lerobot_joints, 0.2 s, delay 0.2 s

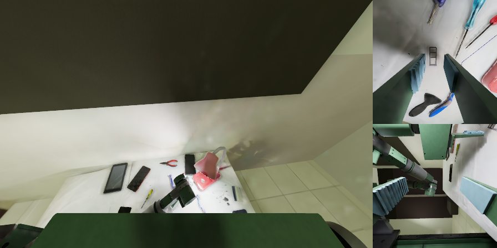R joints 77 -54 -139 -106 136 32 -39, 180 -57 154, 19 98 -1, 0 -1 -100, 86. L joints -85 -109 156 -104 15 118 -109, 318 29 35, 1 0 -100, 75 -66 1, 30. Torso joints 534. Base. Camera 139 1 777, 75 0 -66, 0 -100 0
{"right_j1.pos": 76.6, "right_j2.pos": -54.4, "right_j3.pos": -138.8, "right_j4.pos": -106.0, "right_j5.pos": 136.1, "right_j6.pos": 32.0, "right_j7.pos": -38.6, "right_grip.pos": 100, "left_j1.pos": -84.5, "left_j2.pos": -108.7, "left_j3.pos": 156.3, "left_j4.pos": -103.8, "left_j5.pos": 15.0, "left_j6.pos": 118.0, "left_j7.pos": -108.8, "left_grip.pos": 34, "t1.pos": 533.6, "forward.pos": 0.0, "left.pos": 0.0, "turn_left.pos": 0.0}

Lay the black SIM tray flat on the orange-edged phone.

{"right_j1.pos": 76.6, "right_j2.pos": -54.4, "right_j3.pos": -138.8, "right_j4.pos": -106.0, "right_j5.pos": 136.1, "right_j6.pos": 32.0, "right_j7.pos": -38.6, "right_grip.pos": 100, "left_j1.pos": -83.1, "left_j2.pos": -108.7, "left_j3.pos": 155.1, "left_j4.pos": -102.8, "left_j5.pos": 16.2, "left_j6.pos": 116.0, "left_j7.pos": -107.2, "left_grip.pos": 34, "t1.pos": 533.6, "forward.pos": 0.0, "left.pos": 0.0, "turn_left.pos": 0.0}
